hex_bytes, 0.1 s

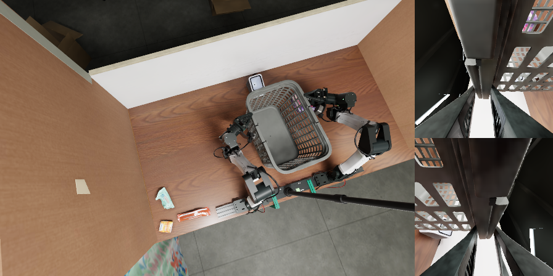R 504 920 434, -99 -8 7, 8 -100 0, 25. L 215 917 327, 72 -8 69, 7 100 5, 24. Camera 1190, 0 97 22, 100 0 0

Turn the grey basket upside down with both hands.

7DF7F37E77F87C47FEFFF7C981283E7FC8317FCFFF
